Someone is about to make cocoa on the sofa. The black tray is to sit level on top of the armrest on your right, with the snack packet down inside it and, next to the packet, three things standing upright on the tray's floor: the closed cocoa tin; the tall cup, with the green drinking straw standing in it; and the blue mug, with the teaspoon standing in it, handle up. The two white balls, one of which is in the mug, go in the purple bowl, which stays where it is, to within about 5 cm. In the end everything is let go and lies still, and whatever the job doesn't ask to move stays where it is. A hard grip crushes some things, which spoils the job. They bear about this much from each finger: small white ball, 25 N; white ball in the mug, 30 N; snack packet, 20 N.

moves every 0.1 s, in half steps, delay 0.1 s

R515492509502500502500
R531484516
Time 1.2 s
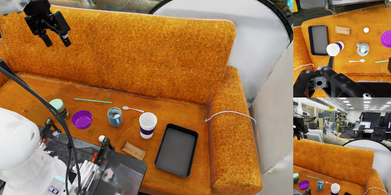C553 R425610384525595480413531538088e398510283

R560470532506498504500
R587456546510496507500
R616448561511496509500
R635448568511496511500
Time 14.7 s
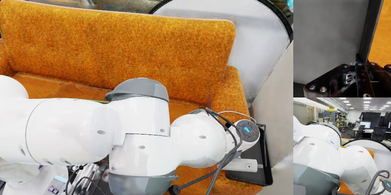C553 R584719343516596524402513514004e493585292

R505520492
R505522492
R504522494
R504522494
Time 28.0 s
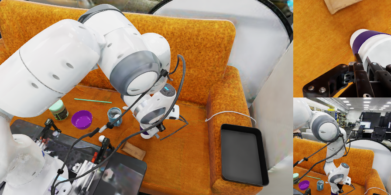C553 R503734379488599508438486577008e481570336

R502500498500502500491
R502500498500502500491
R500488498
R500476498
R502450498
R504426496
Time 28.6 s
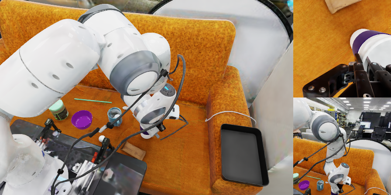C553 R504734379488599508438486577008e481569336

R523402488498514500492
R536384475496524502492
R565376455494542504492
R589374438492554503492
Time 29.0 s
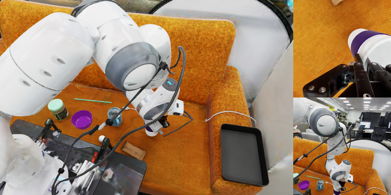C553 R512724379492599509444488582008e480562333

R603372431492564503492
R605374432494568504492
R605372440496570504492
R606372446498570506492
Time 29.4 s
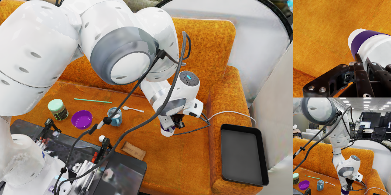C553 R529710371496600508467491594008e478553328

R606372450500570506492
R606372452500570504492
R606374452500570504492
R604374453502572504492
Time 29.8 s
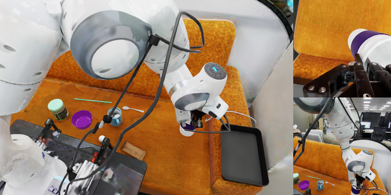C553 R551691362501600507503493600008e475545324

R606378454502572504492
R608382456502572504492
R610390456504570504492
R613396458504570504492
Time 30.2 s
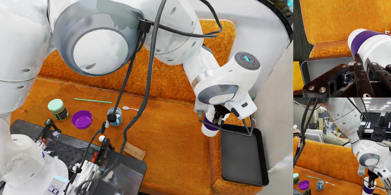C553 R567676355505600507532492594008e473542322

R619412457506570504492
R627426457506570504492
R629458457506566504492
R627486459508560505492
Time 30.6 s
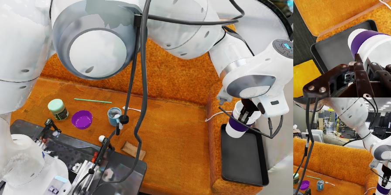C553 R588660346509599505564490577008e476546321

R607522466508548505492
R589546468508538505492
R564566473508526505492
R546574477508520505492
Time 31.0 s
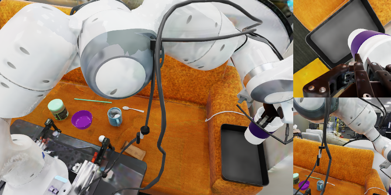C553 R600662341510599504576489565008e482555320

R532578478508514505492
R524578480508510505492
R521566482508510503492
R521554486508508503492
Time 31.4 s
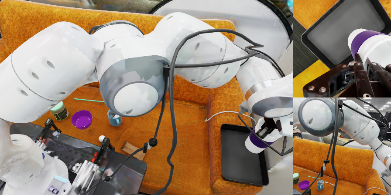C553 R603675338509600503578491562008e487566319

R519530491508508501492
R516512497508508501492
R512498501508506501492
R510492501510508501492
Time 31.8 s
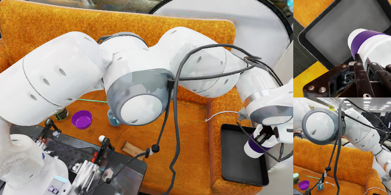C553 R605681336509600503578491562008e489572319

R508492499510508503492
R504494498510508503492
R502498498508506503492
R498500500506504502492
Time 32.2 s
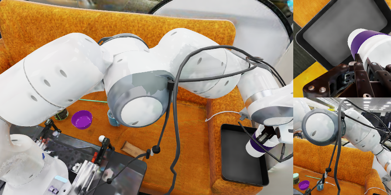C553 R606680336510599505579489560008e489572318

R496500502
R496500504
R496500504
hold
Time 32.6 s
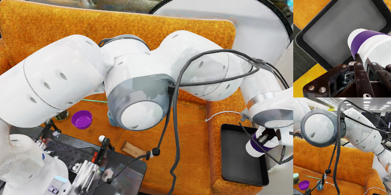C553 R606680336509599507580489559008e489572317

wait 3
R500506500
R500512500
R500514500
R502518502
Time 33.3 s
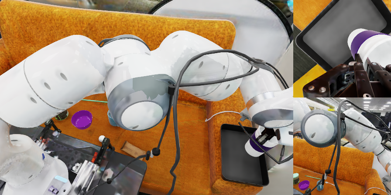C553 R606681336509599507580489559008e489572317

R504518502500500496492
R504518502
R506518502
R508520503500500494492
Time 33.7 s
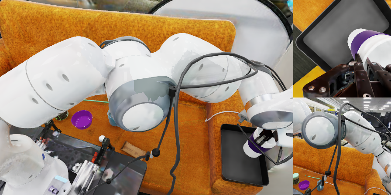C553 R605684336508599507580489558008e489574317

R508518503500500494492
R508520505501500492492
R508520505501500492492
R508518505500500494492
